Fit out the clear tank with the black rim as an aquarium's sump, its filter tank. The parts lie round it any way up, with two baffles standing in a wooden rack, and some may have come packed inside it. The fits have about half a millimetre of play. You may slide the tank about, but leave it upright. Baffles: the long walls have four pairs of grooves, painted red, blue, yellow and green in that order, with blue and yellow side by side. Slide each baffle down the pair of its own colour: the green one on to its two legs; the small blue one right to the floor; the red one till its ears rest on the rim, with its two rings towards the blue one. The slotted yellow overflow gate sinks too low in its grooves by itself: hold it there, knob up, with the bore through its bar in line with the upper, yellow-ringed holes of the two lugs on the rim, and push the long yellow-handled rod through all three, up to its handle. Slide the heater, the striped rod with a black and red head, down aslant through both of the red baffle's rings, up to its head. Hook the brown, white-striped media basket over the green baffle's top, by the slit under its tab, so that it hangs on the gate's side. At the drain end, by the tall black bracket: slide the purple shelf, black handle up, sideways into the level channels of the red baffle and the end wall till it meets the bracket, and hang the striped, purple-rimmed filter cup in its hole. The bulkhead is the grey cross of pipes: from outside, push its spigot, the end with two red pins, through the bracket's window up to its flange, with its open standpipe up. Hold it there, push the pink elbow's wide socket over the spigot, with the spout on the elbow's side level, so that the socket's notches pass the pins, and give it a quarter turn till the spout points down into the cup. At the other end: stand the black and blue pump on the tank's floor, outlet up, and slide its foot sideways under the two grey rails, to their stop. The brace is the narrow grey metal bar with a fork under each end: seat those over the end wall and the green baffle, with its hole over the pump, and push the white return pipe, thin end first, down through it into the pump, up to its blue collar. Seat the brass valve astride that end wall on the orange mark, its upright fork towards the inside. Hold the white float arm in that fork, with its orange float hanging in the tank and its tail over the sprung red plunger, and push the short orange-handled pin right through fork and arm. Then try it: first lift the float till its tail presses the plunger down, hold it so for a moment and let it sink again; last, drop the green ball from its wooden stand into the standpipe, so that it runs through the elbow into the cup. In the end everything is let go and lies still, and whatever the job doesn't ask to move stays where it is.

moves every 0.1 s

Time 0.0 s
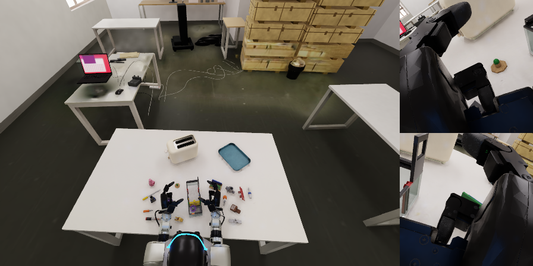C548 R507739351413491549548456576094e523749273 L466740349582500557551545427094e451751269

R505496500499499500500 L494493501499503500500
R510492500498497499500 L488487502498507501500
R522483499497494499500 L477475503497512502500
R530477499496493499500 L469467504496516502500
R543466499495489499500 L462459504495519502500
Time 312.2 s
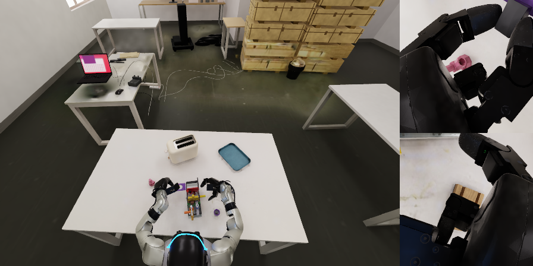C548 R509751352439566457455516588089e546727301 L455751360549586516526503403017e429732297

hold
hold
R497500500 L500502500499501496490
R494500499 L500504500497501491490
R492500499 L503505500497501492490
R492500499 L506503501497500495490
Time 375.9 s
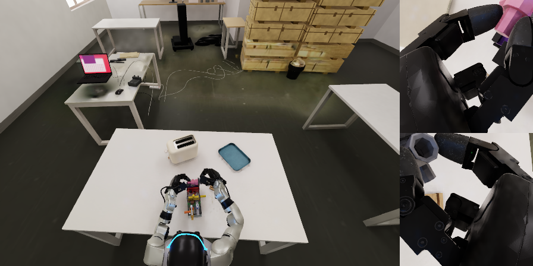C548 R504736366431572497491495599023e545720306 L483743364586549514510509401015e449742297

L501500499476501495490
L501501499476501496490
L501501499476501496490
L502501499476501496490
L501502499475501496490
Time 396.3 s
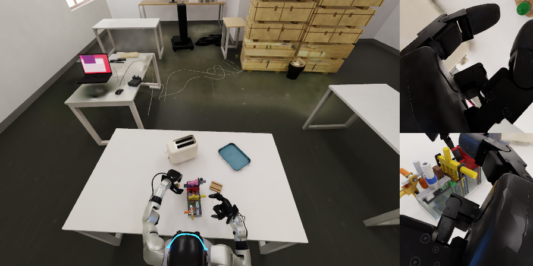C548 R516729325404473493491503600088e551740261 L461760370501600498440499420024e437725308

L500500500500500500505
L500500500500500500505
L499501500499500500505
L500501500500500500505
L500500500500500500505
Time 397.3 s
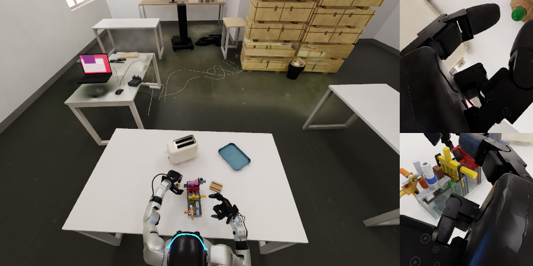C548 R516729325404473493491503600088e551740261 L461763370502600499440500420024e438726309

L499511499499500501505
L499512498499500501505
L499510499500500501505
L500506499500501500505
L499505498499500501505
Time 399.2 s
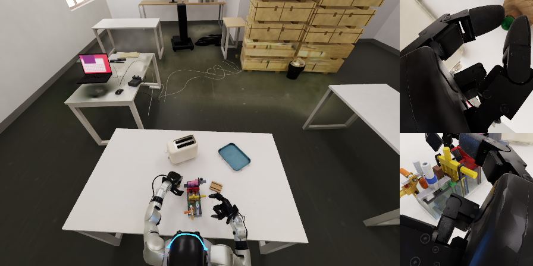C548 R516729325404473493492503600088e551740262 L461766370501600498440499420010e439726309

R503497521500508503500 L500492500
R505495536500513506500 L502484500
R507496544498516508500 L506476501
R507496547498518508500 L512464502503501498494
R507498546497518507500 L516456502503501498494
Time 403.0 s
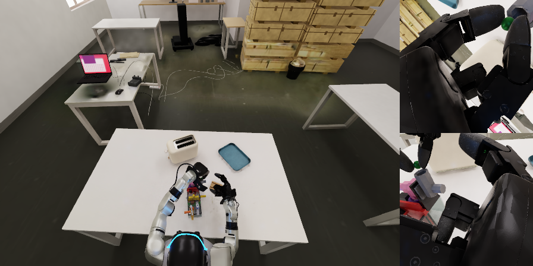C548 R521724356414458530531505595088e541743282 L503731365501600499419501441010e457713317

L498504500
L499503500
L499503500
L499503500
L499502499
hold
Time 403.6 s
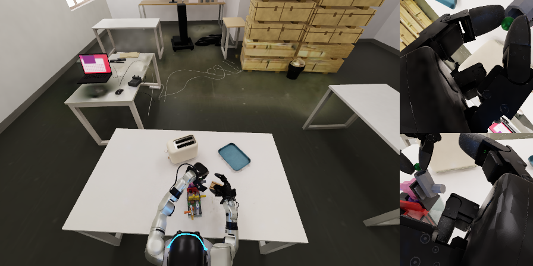C548 R521724356414458530531505595088e541743282 L503732365501600499419500441010e457713317

hold
hold
hold
L500500500500500500522
L500500501500500500522
L500500501500500500516
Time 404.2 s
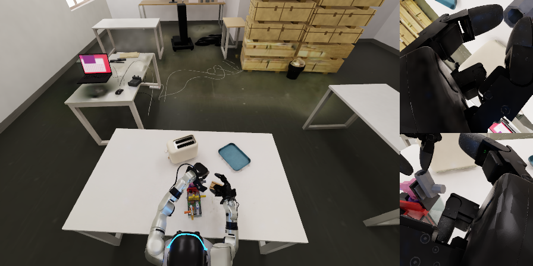C548 R521724356414458530531505595088e541743282 L503732365500600499419500441016e457713317

L500500500500500500512
L501499500501501500509
L501499500501501500507
L500499500501500500506
L500500500500500500506
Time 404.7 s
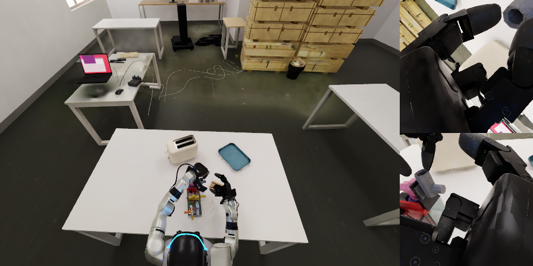C548 R521724356414458530531505595088e541743282 L503732365500600499419500442021e457713317

L500500500500500500506
L499501500500500500505
L499500500500500500505
L500500500500500500505
L500501500500500500505
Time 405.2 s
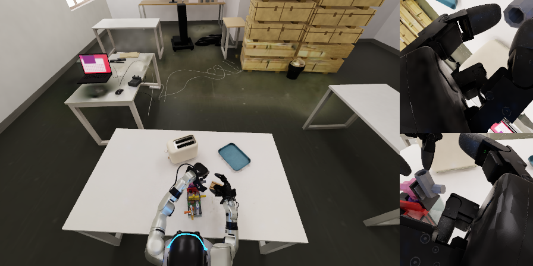C548 R521724356414458530531505595089e542743282 L503732365500600500419500442021e457713317

L500500500500500500505
L500500500500500500505
R510494496503499493500 L500492500500500500505
R520489493506498486500 L500483500500500500505
R535480487511496476500 L493478498499498496507
R542474484514495471500 L487477497498497491507
R543474485514496471500 L477481494496494483514
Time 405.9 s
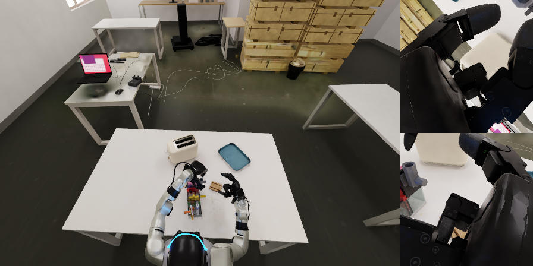C548 R533718352404483521523485596089e552737281 L499726365505600499421503439023e453713317

R539478488513497476500 L471485492495493477513
R529484491510498483500 L460485489494490469521
R523488494507499488500 L456481486494490465519
R514492497504501494500 L449479486493488461526
R510495499502502497500 L448475486494488460522
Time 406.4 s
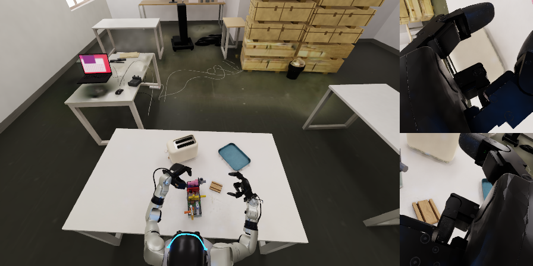C548 R542713349401502515514471595089e558730281 L479722361550586491441527424042e438725309

R506497499 L446477486494488460528
R505497499 L445476486494487460523
R505497499 L447480486494488462527
R505497499 L449481487494488464521
R504498500 L455484488495490468523
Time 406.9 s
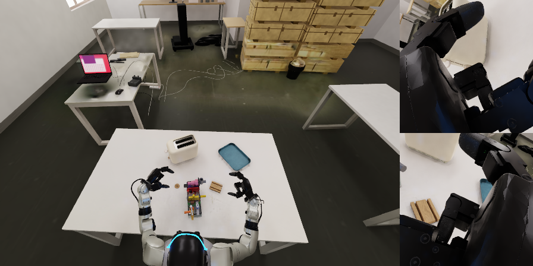C548 R542712349401503516514470594089e558729281 L457716356587549498475540412067e432733299

R502499500 L459486489495491471518
L467489490496493476518
L472492492496494480514
L480495493497496485514
L485497494497498488511
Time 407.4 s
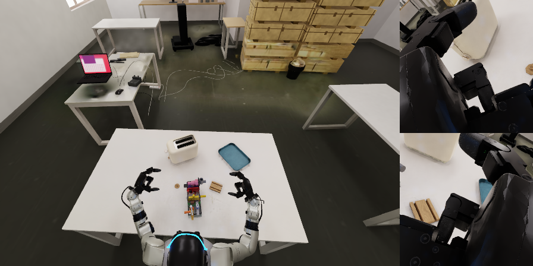C548 R543712349401503516515470594089e559729281 L441710353598515509503538407084e430736295

L493499496498499493509
L499500498499501497507
L502501499499501499506
L502501499499502500505
L502501499499502500505
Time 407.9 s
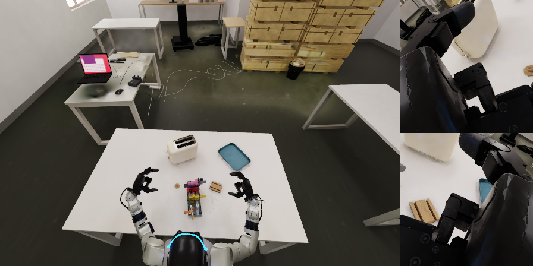C548 R543712349401503516515470594089e559729281 L439710353599511510505536407088e430736294

L502501498500502500505
L502501499
L502501499
hold
hold
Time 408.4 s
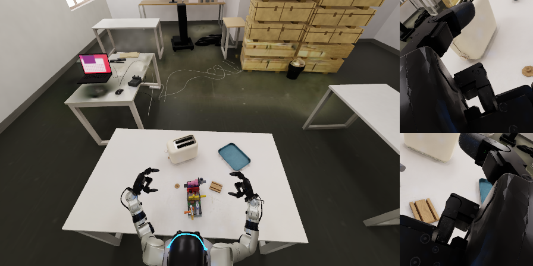C548 R543712349401503516515470594089e559729281 L440710353599511509504536407088e430736294

hold
hold
hold
hold
hold
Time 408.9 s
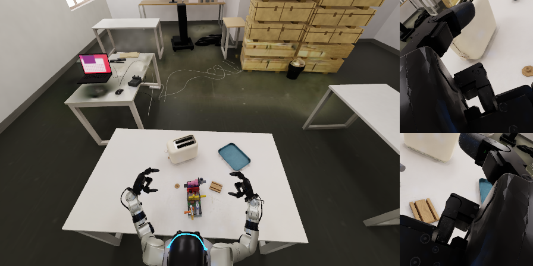C548 R543712349401503516515470594089e559729281 L440710353599511508504536407088e430736294

hold
hold
hold
hold
hold
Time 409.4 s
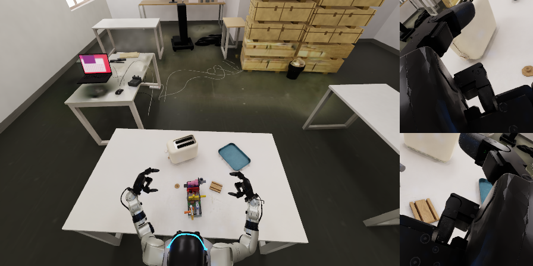C548 R543712349401503516515470594089e559729281 L440710353599511508504536407088e430736294

done
